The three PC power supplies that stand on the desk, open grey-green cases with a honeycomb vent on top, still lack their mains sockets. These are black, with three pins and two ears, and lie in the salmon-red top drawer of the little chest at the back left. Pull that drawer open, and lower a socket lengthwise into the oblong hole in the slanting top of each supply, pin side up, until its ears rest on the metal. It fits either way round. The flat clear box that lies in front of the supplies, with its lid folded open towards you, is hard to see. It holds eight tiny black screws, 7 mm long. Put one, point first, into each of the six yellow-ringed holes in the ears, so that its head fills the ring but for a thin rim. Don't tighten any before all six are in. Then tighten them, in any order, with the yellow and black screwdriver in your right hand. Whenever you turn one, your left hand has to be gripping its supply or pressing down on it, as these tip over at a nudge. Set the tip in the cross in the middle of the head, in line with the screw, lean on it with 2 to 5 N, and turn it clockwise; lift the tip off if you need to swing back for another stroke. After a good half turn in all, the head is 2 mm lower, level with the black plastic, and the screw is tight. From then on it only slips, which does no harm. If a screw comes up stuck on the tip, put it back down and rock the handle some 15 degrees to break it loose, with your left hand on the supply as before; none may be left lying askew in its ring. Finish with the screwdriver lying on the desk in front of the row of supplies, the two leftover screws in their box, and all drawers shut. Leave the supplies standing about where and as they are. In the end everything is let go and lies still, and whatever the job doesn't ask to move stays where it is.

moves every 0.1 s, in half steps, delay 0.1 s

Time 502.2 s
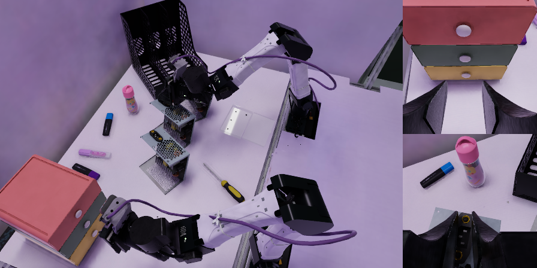C553 R463695439415523547552523582015 L439686318411518541542500591038

hold
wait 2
R553486506514492475500
R605472511529482453500
R654466517540470433500
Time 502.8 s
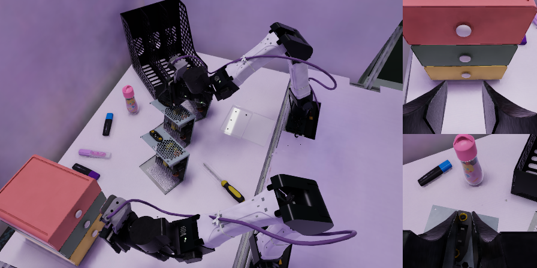C553 R468696440416527548553517583015 L439686318411518541542500591038

R678462516546458425500
R675490511545452422500
R668528509547448415500
R655556506546444411500
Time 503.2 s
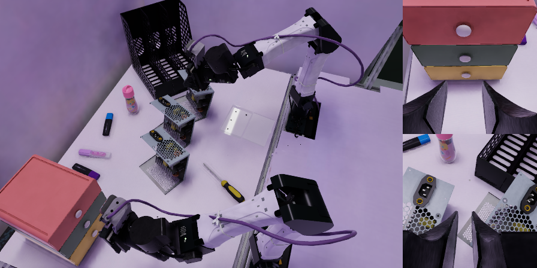C553 R491683444418540540540490591015 L439686318411518541542500591038

R650564505544442409500
R642560505539438413500
R638554504533436416500
R627558503530432419500
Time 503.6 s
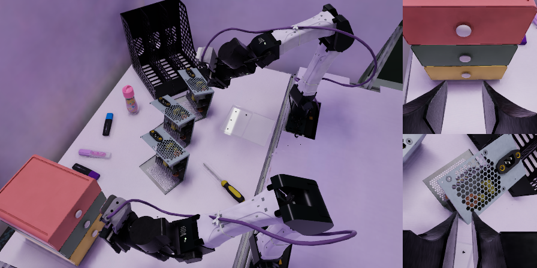C553 R510688445427561530509464593015 L439686318411518541542500591038

R619562505526432420500
R609572504520430422500
R600576504515428424500
R587582501510426429500
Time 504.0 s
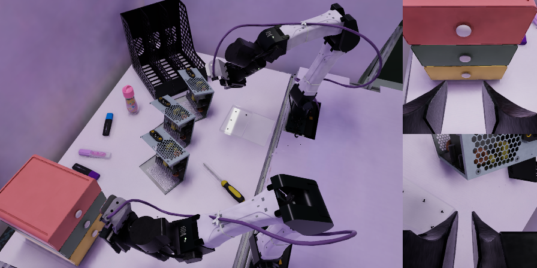C553 R522694446440578520474458587015 L439686318411518541542500591038

R576586498503424433500
R558592499496424439500
R545598498493428442500
R529602499490438447500
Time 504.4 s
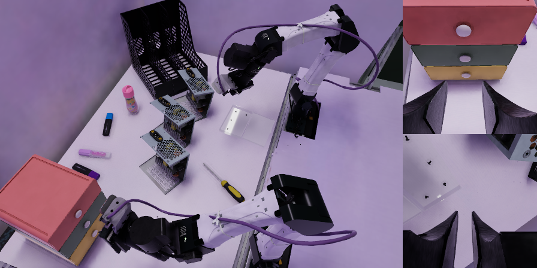C553 R531705449460591508440467573015 L439686318411518541542500591038

R520598497488446454500
R509582495486458462500
R501568496488468472500
R494556493488476480500
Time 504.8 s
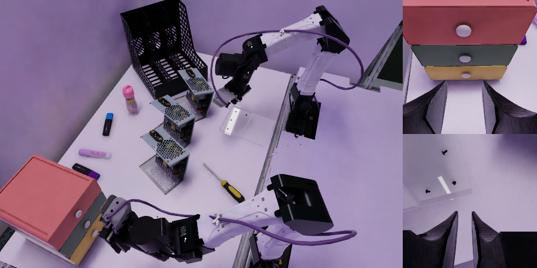C553 R533718451479598499421484559015 L439686318411518541542500591038

R492554492490480484500
R496554493490486486500
R500554492491490488500
R512552491492494486500
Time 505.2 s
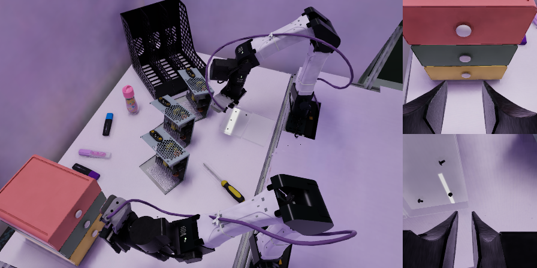C553 R531726452484599496416489554015 L439686318411518541542500591038

R522546490492496486500
R520534490493496488500
R518524491493496488500
R514514490493496489500
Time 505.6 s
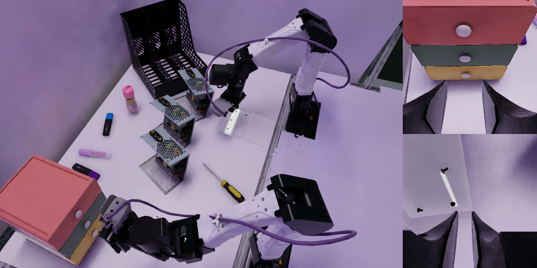C553 R532730452486599496416491554015 L439686318411518541542500591038

R512512491493496489500
R513512488493496489500
R514512490493496489500
R512510491494498491500
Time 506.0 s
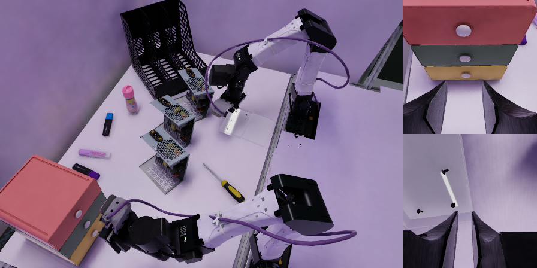C553 R532731452488599495416492553015 L439686318411518541542500591038

R511506493496498493500
R509502495497500495500
R508500498
R506498500
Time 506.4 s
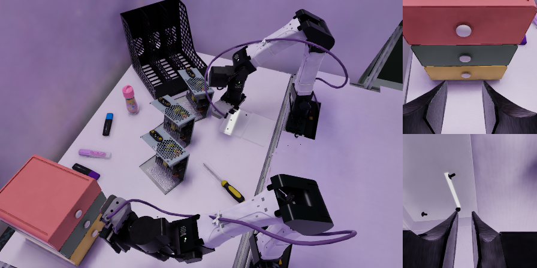C553 R533732451490599493415495553015 L439686318411518541542500591038

hold
hold
R496498501
R496498501
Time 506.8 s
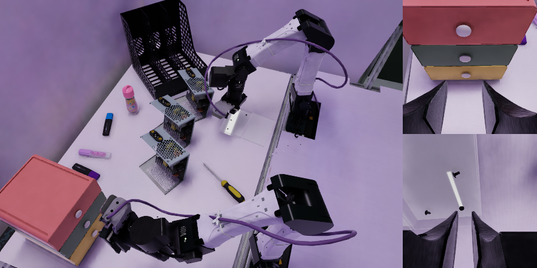C553 R534732451492599492415497553015 L439686318411518541542500591038

R496498501
R496498501
R496498501
R496498501
R496498501
R496498501
R496498501
R496498501
R496498501
R496498501
R499504496501498498500
R500510494
R502512493501496496500
R503516495502498493500
R505518495502498491500
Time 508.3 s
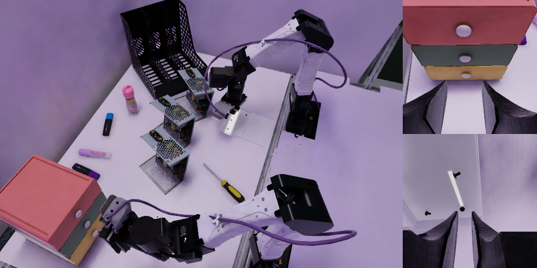C553 R535733451493599492415498553015 L439686318411518541542500591038

R505522497502498491500
R503516495502498493500
R501508496
R499504496
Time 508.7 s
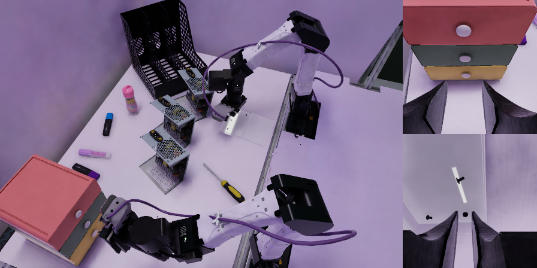C553 R536735451497600493415502553015 L439686318411518541542500591038

R498502494
R498502494
R497502495
R497502497
hold
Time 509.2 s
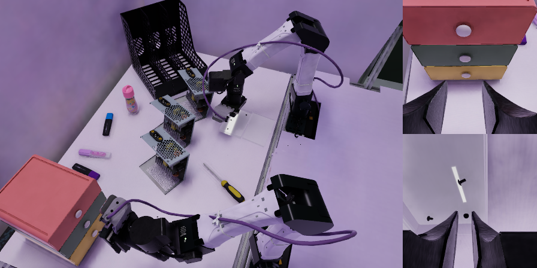C553 R536735451498600493415502552015 L439686318411518541542500591038

hold
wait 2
R500500500500500500495
R500502500500500500495
R502502499500500500494
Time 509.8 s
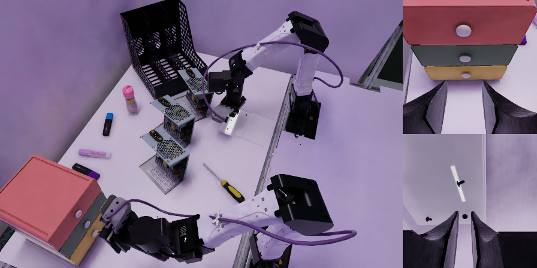C553 R535735451497600494414501552010 L439686318411518541542500591038

R504502499498500499495
R504500499498500499495
R506500498498500499495
R506500498498500499495
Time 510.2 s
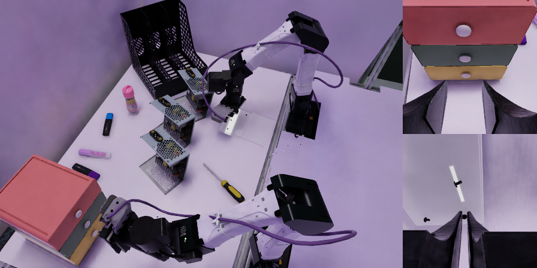C553 R535735451497600493414500552005 L439686318411518541542500591038

R506502498
R506502498498500499506
R506500498
R506502498
R506500498
R506502498
R505500497
R505502497
R505502497
R503500497
R503500497
R503500497
R503500497
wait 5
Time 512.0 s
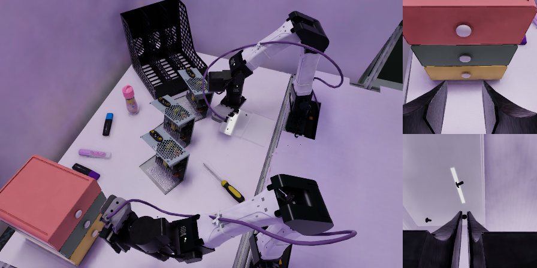C553 R535735450497600492414501552005 L439686318411518541542500591038

hold
R503446497510514508500
R504392493518530514500
R465356468519544547500
R412336451519554580500
R384346440513558596500
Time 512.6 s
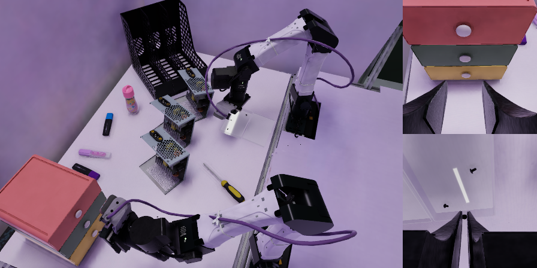C553 R536725445489599495419494559005 L439686318411518541542500591038

R376358438504560600500
R365364439494562599500
R359360438482564604500
R352352434470562605500
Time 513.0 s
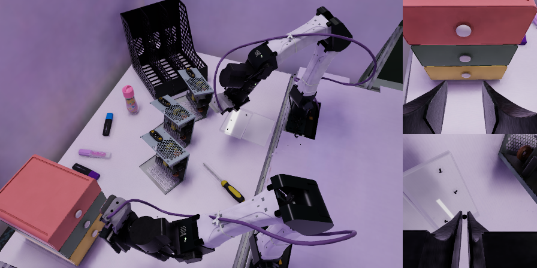C553 R525711433455589502438467571005 L439686318411518541542500591038

R351346430461560608500
R350340428450558607500
R350340426444556606500
R351346424434552603500
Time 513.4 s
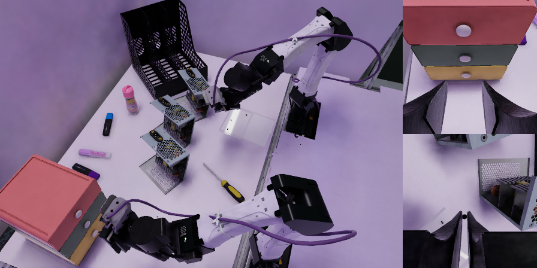C553 R511700422426568502467461586005 L439686318411518541542500591038

R353354424429550598500
R357360424424546593500
R362360425419542590500
R367366428419538584500
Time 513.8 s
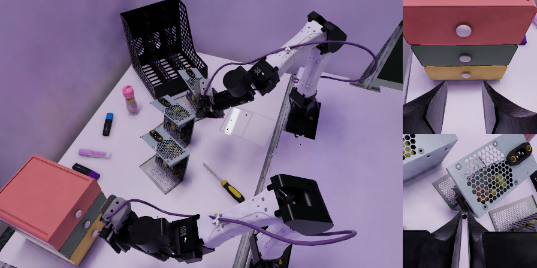C553 R492691409408538501493481598005 L439686318411518541542500591038

R374370430418534580500
R388384439427530569500
R404398449435526559500
R424414463448522547500
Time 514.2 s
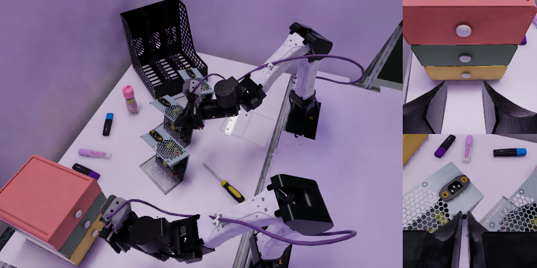C553 R478688399402519502502504600005 L439686318411518541542500591038

R436426472457520539500
R452450482468520527500
R461470488478518518500
R474484495489516511500
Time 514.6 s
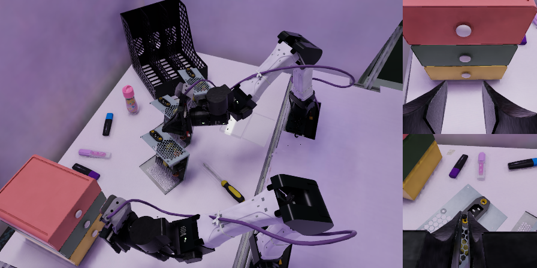C553 R470688394401512503505517598005 L439686318411518541542500591038

R480490501494516508500
R482482503494516508500
R484476502494516510500
R484470502492516510500
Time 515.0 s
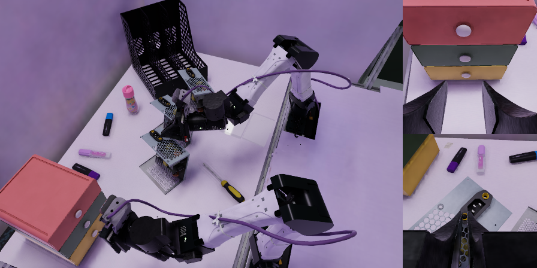C553 R469693393401515504506516599005 L439686318411518541542500591038

R485464504491514513500
R485458504491514513500
R485456504492514515500
R485456504492514515500
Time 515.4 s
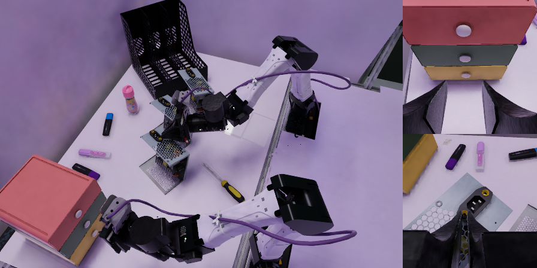C553 R469694393401516504506515599005 L439686318411518541542500591038

R485456504490514515500
R486458504491514513500
R491468505492512510500
R495480503494508508500
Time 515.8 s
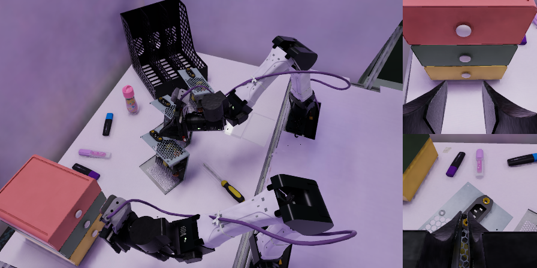C553 R467690393401512507509517598005 L439686318411518541542500591038

R497494505497504505500
hold
R501506502
R501506502
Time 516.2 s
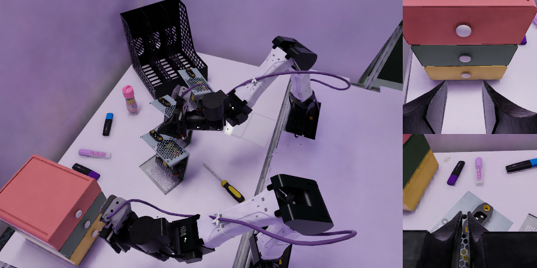C553 R467688393401509510512520597005 L439686318411518541542500591038

R502508501
R502508501
R502508501
R502508501
R502508501
R502508501
R502508501
R502506499
hold
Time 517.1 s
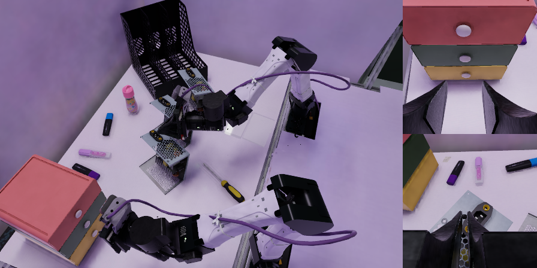C553 R467688393401509510512520597005 L439686318411518541542500591038

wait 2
R502506499501500498500
R502512499
R504518499503500495500
R506524498503500495500
R505520497503500495500
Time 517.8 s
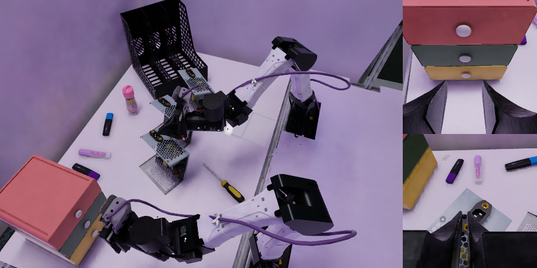C553 R467689394401509510512519597005 L439686318411518541542500591038

R503518497
R503512495
R502512493
R502512493
R502510493
R502510493
R503510495
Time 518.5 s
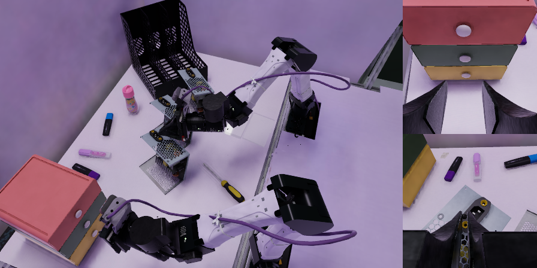C553 R467690394401510510512519598005 L439686318411518541542500591038

R501506496
hold
hold
hold
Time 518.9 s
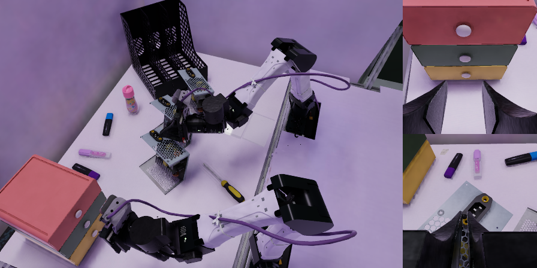C553 R468692393401512510512518598005 L439686318411518541542500591038

R498496501
R498496501
R498496501
R498496501
R498496501
R498496501
R498496501
R498496501
R500496500
R500496500
R500496500
R500496500
R498496501
hold
R498502501
R498508499499500498500
R498514499
R498518499501500498500
R498520499503500497500
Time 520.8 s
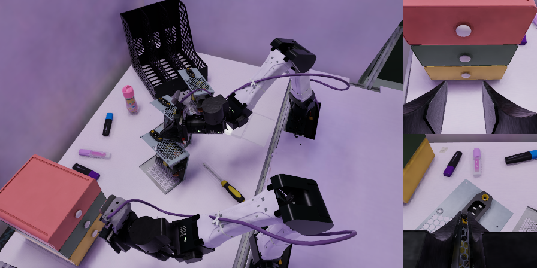C553 R468693393401512510512517598005 L439686318411518541542500591038

R498514499
R498506499
hold
hold
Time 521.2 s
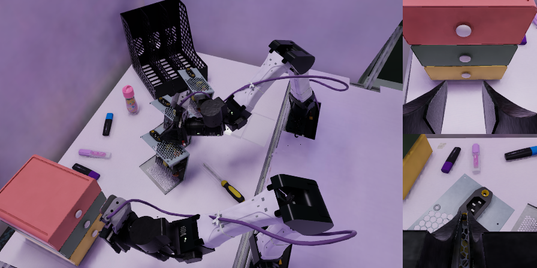C553 R467696393401514510512516598005 L439686318411518541542500591038

hold
R498498501500500500514
R498498501500500500509
R498498501500500500507
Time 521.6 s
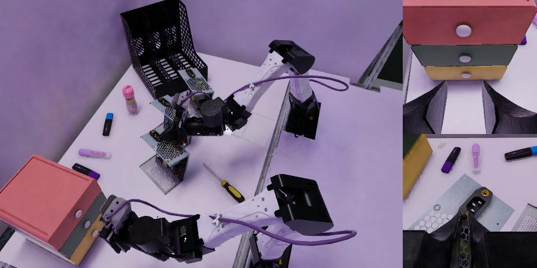C553 R467696393401514510512516598016 L439686318411518541542500591038

hold
hold
hold
hold
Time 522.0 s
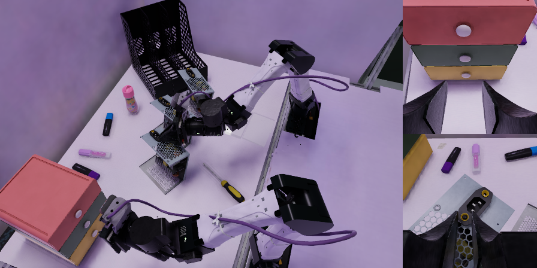C553 R467695393401514510512516598015 L439686318411518541542500591038

hold
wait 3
R536490519526492483500
R572478537553486465500
R593468552573478456500
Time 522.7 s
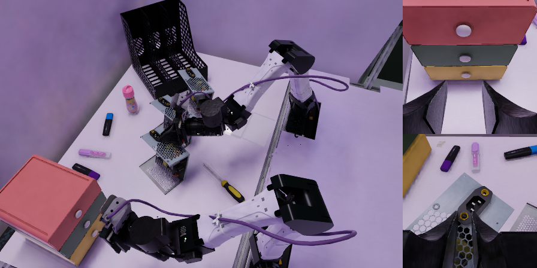C553 R469696394402518509511509599015 L439686318411518541542500591038

R603462559582472451500
R603474559580466452500
R600498558582464449500
R599512558579460448500
